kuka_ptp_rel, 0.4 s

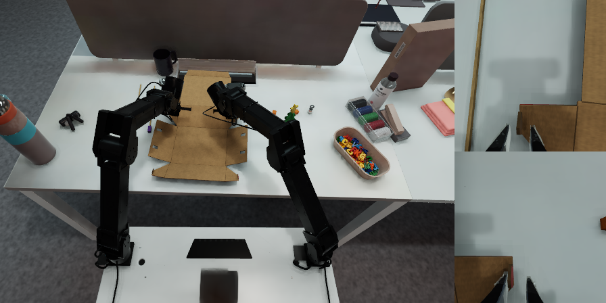R joints 34 143 127 -51 37 32, 526 -73 56, 57 -31 -76, -19 -95 25, 14. L joints -16 124 95 -25 -23 -7, 541 216 56, 61 23 -76, 6 -97 -24, 15. Camera -182 -1 871, 54 -2 -84, 0 -100 3

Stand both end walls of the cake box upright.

R: PTP_REL {A1 0.20, A2 -18.57, A3 -28.65, A4 15.77, A5 -9.35, A6 2.33}
R: GRIP(24.7)
L: PTP_REL {A1 3.90, A2 -12.87, A3 -15.73, A4 4.20, A5 12.58, A6 -2.19}
L: GRIP(24.6)
